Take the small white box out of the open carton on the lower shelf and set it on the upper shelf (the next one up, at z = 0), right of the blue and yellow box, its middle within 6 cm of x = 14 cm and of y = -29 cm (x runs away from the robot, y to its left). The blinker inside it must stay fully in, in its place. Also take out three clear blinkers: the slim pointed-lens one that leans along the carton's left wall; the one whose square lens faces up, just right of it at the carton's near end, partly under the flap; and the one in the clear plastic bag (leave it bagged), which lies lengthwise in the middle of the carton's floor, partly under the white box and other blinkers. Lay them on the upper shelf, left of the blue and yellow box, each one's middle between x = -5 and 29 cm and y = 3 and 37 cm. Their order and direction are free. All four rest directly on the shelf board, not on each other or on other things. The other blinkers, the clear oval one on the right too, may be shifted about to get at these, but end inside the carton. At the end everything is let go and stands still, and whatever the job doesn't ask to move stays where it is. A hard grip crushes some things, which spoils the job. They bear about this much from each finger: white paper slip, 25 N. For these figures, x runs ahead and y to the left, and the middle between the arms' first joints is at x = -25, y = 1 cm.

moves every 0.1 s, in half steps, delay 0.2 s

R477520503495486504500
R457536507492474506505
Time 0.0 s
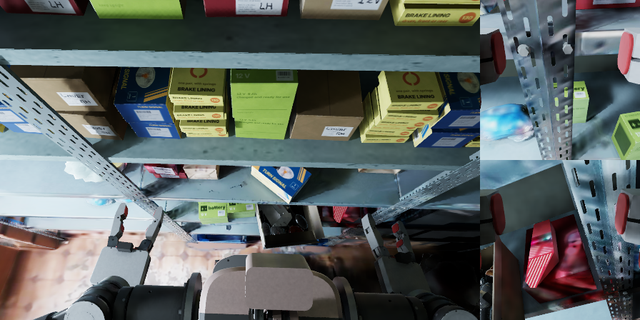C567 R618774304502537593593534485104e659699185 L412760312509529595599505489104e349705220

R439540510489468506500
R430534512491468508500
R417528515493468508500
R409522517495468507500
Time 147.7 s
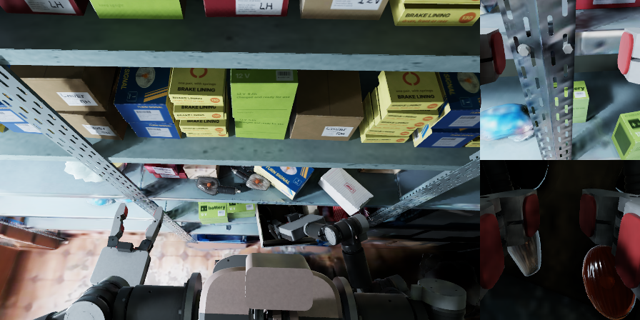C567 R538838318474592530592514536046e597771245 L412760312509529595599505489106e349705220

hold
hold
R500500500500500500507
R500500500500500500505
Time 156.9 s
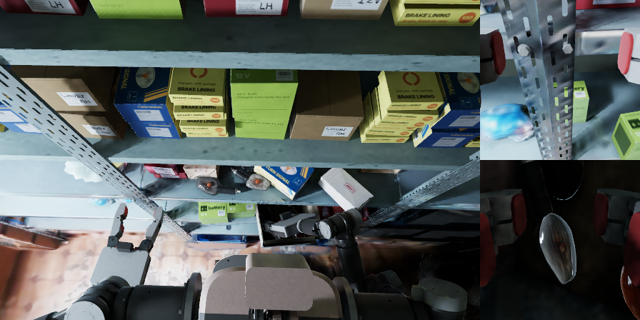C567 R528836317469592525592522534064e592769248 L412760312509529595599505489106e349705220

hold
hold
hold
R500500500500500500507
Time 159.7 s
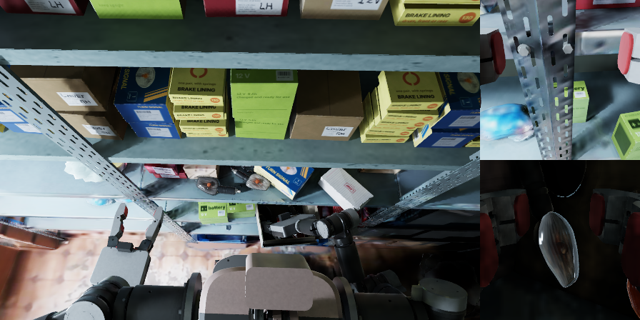C567 R527840317469592523592522533067e591769248 L412760312509529595599505489106e349705220

R500504500
R500504500
R500506497499500498506
R500506497
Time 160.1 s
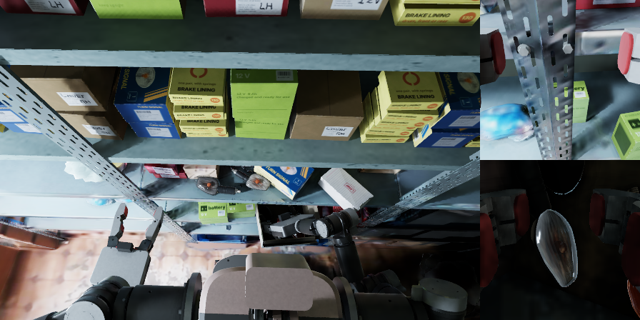C567 R528841317470593523592522532070e591769248 L412760312509529595599505489106e349705220

R500504500
R500504500500500500506
R500504500
R500504500
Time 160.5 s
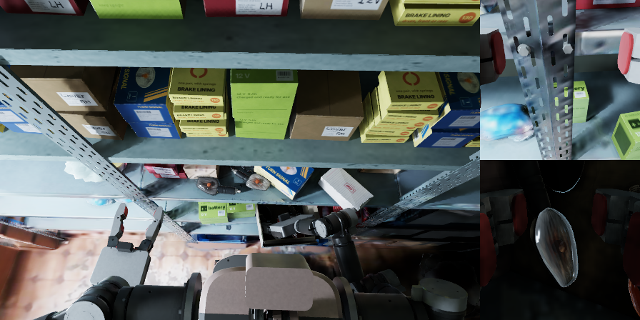C567 R528842316470593522592522532070e591769248 L412760312509529595599505489106e349705220

R503504500
R503504500500500497505
R503504500
R503502500
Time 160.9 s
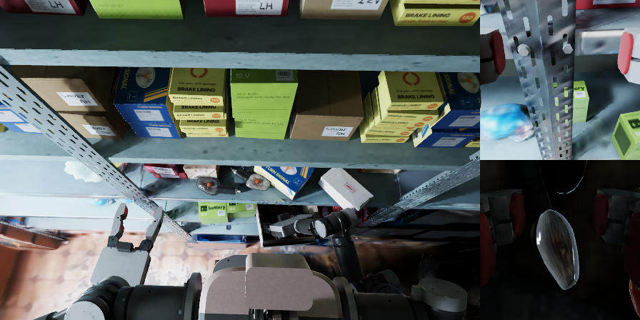C567 R528843316471593522592521532067e591769248 L412760312509529595599505489106e349705220

R504500502
R506502501
R504502499500500497500
R503500500
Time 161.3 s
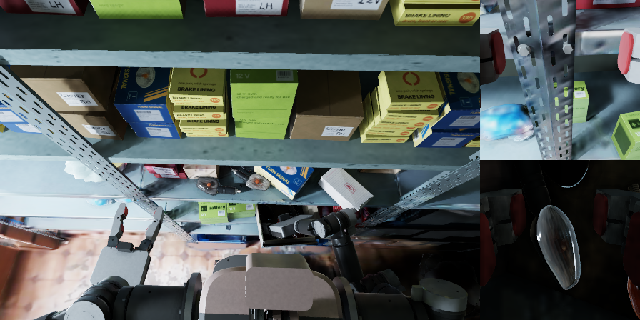C567 R528843316471593522592521532063e591769248 L412760312509529595599505489106e349705220

R501500502
R504502502500500500493
R504502499500502500494
R506500501500502497508
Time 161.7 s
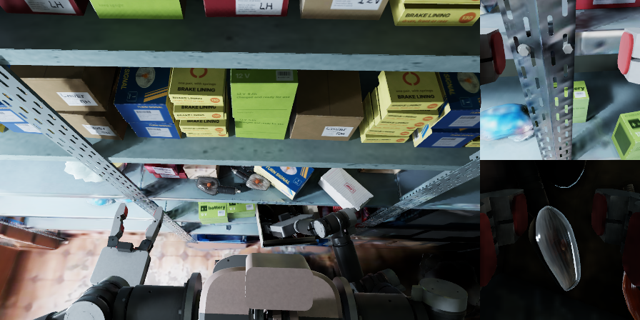C567 R529843317472593522593520532051e591769248 L412760312509529595599505489106e349705220

R504500502
R504502499
hold
R503502500
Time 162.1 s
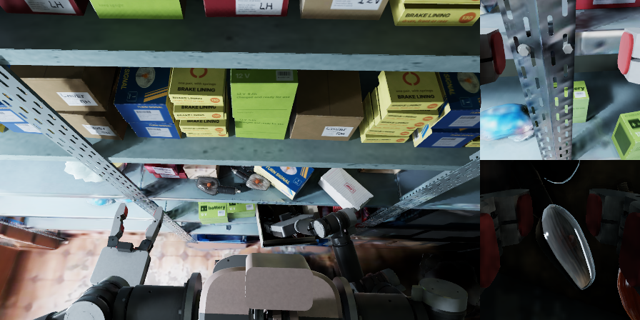C567 R530843317474594523593518531056e591769249 L412760312509529595599505489106e349705220

R504500502
R506500501500500497500
R506502501
R504500502
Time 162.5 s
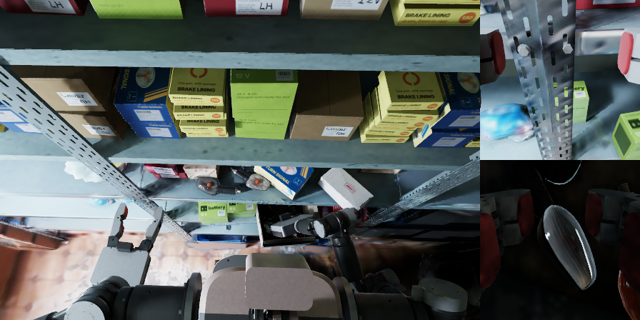C567 R531843317474594523593518531062e591769249 L412760312509529595599505489106e349705220

R503500500499500498500
R503502500497500497496
R504500502
R504498502500498497510
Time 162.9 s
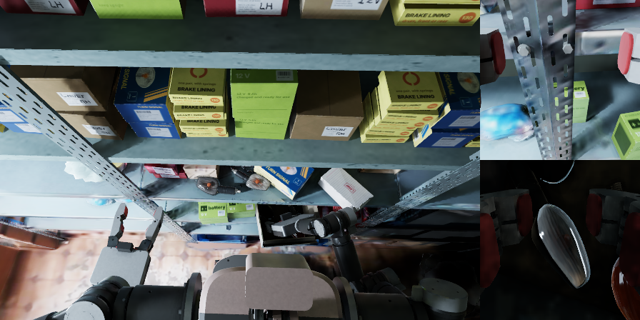C567 R532843317476594522594517531051e591769250 L412760312509529595599505489106e349705220

R506500501
R504500502
R503502500499500498507
R503502500
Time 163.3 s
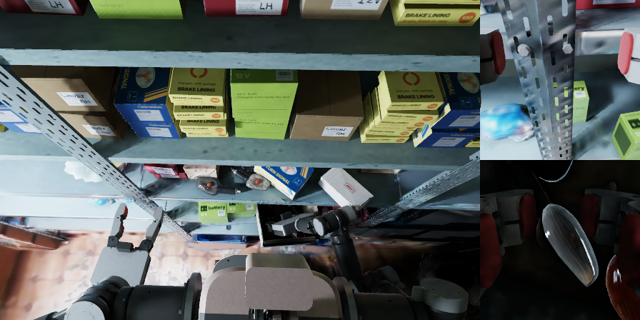C567 R533843318477595522594516531054e590768251 L412760312509529595599505489106e349705220

R504500502
R506500501500500497500
R504500499
R504500502499500498500
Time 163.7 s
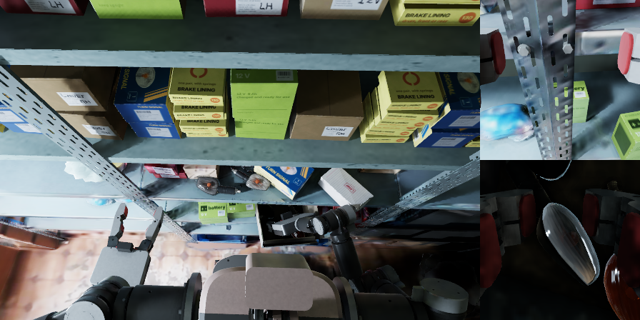C567 R534843318478595522594514531057e590768251 L412760312509529595599505489106e349705220

R504502502
hold
hold
hold
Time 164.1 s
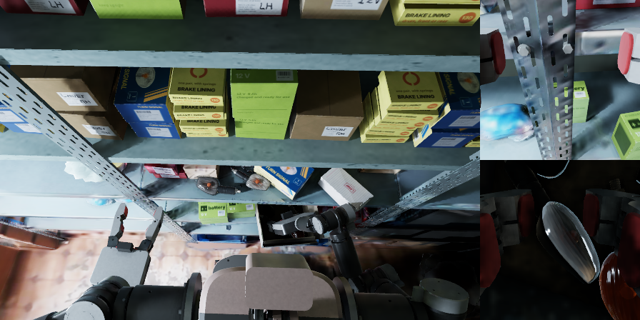C567 R534843318479595521594514532057e590768252 L412760312509529595599505489106e349705220

hold
hold
hold
hold
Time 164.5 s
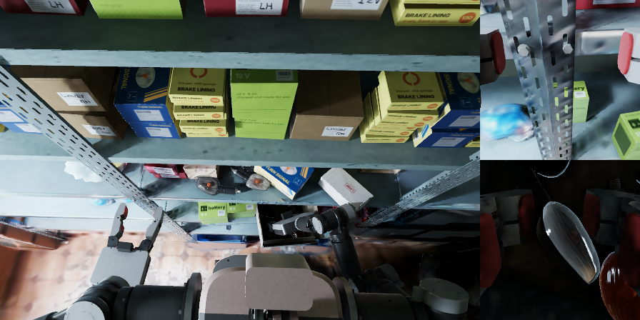C567 R534843318479595521594514532057e590768252 L412760312509529595599505489106e349705220

hold
hold
hold
hold
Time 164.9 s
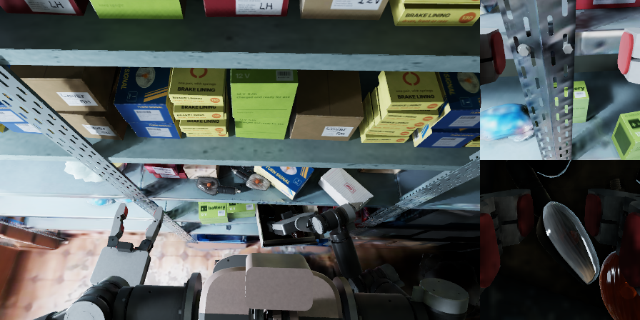C567 R534843318479595521594514532057e590768252 L412760312509529595599505489106e349705220

hold
hold
hold
hold
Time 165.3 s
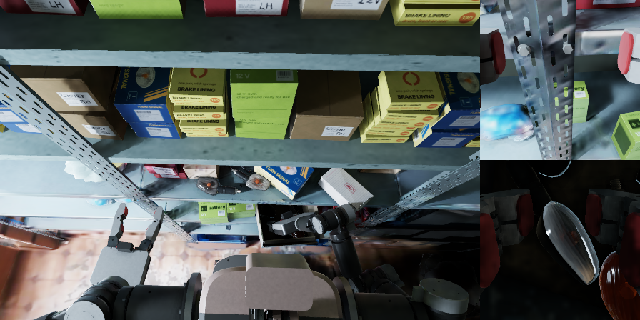C567 R534843318479595521594514532057e590768252 L412760312509529595599505489106e349705220

hold
hold
hold
hold
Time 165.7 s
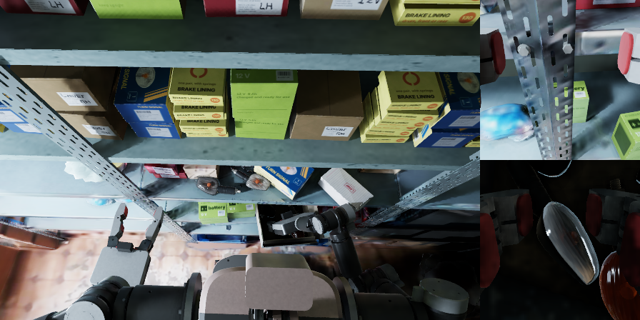C567 R534843318479595521594514532057e590768252 L412760312509529595599505489106e349705220

hold
hold
hold
hold
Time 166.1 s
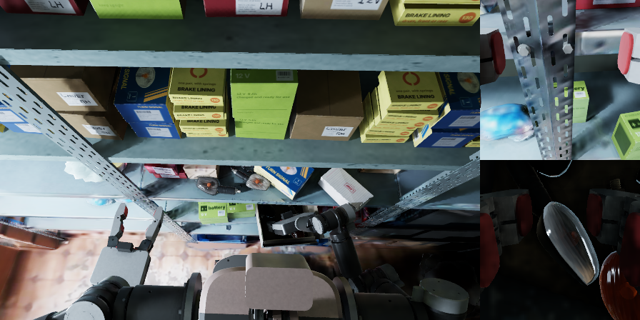C567 R534843318479595521594514532057e590768252 L412760312509529595599505489106e349705220

hold
R500500500499500498505
hold
hold
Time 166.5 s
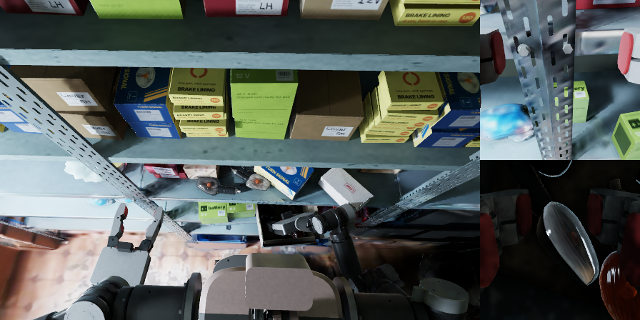C567 R534844318479596521594513532053e590768252 L412760312509529595599505489106e349705220

hold
R500498500500500500507
hold
hold
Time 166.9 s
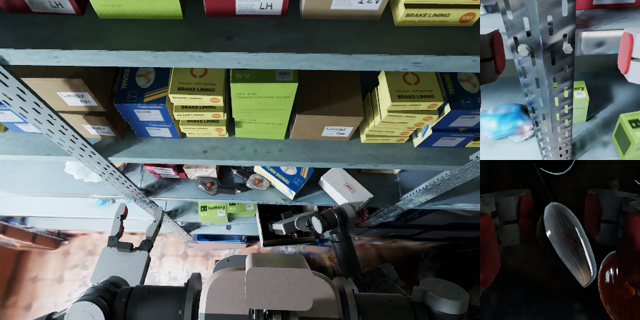C567 R534843318480596521594513532054e590768252 L412760312509529595599505489106e349705220

hold
R500500500500500500505
R500500500500500500505
hold
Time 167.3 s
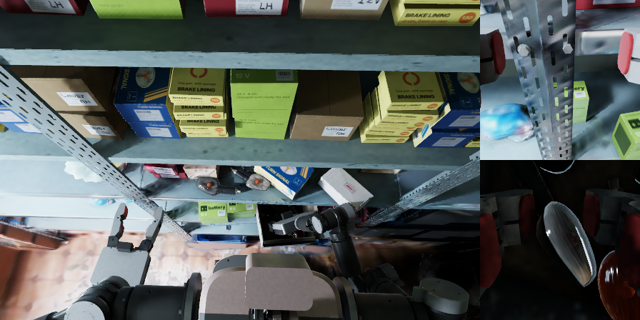C567 R535844318480596521594513532054e590768252 L412760312509529595599505489106e349705220

hold
hold
R499500498500500500509
R500500500500500500505
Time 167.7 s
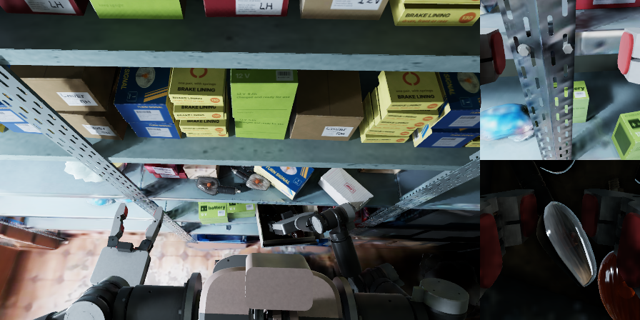C567 R535843318480596521594513532051e590768252 L412760312509529595599505489106e349705220

hold
hold
R499500498500500500505
R499500498500500500506
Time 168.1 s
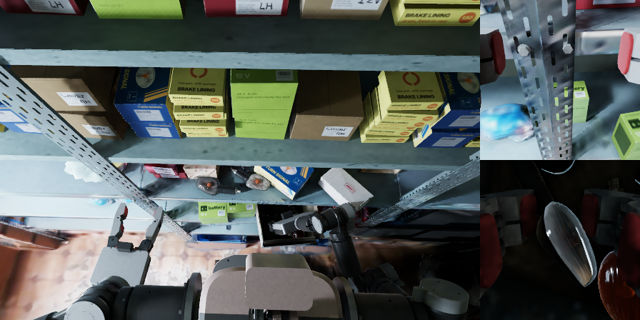C567 R534843318480596521594513532048e590768252 L412760312509529595599505489106e349705220

hold
hold
hold
R500500500500500500508
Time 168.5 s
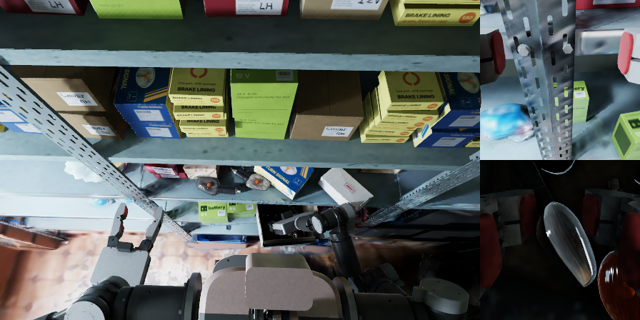C567 R535843318480596521594513532046e590768252 L412760312509529595599505489106e349705220

hold
hold
hold
R500500500500500500507
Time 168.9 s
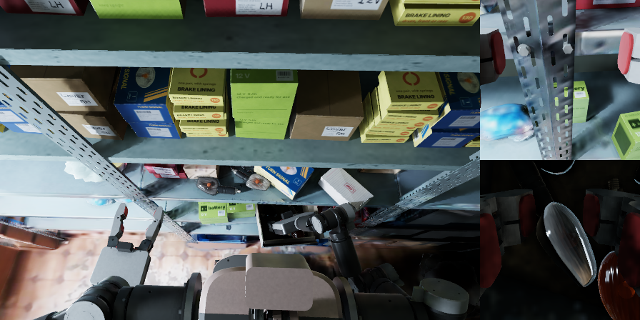C567 R534843318480596521594513532046e590768252 L412760312509529595599505489106e349705220

R501500502500500500505
hold
hold
R500500500500500500506
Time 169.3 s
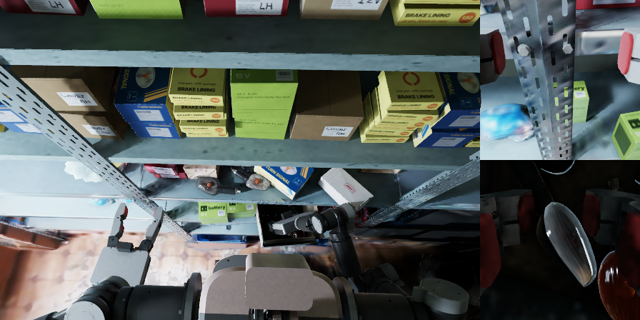C567 R534843318480596521594513532047e590768252 L412760312509529595599505489106e349705220

hold
hold
hold
R500500500500500500505
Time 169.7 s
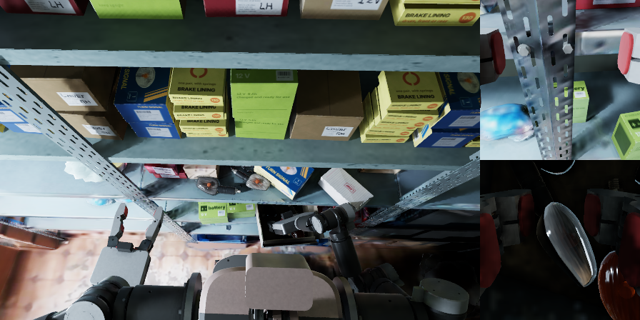C567 R534843318480596521594513532047e590768252 L412760312509529595599505489106e349705220

R500500500500500500506
R497500500502496499500
R496500501500492497500
R496502501499490496500
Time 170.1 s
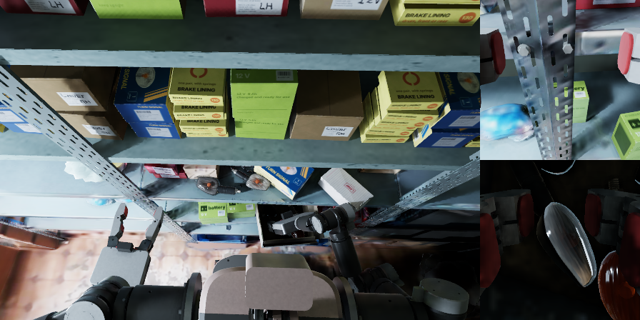C567 R534843318480596521594513532047e590767253 L412760312509529595599505489106e349705220

R494500502499490496507
R496500501499494498500
R496500501500494497500
R496502501499490496500
